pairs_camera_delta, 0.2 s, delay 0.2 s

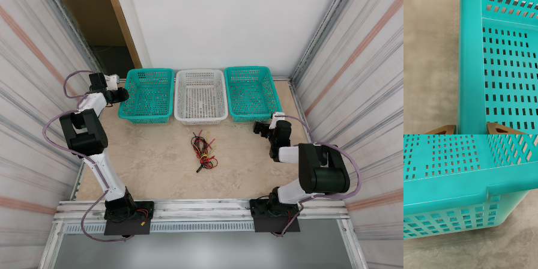R 329 -53 923, 5 -55 84, 99 12 2, 93. L -407 -209 976, 14 -27 95, 97 -16 -18, 14. Camera 851, -1 -49 -87

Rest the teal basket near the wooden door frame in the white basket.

R: position x=+0 y=+0 z=+0 | L: position x=+6 y=-56 z=-95 rotation rx=+1.9 ry=+0.5 rz=+0.6 grip=-14
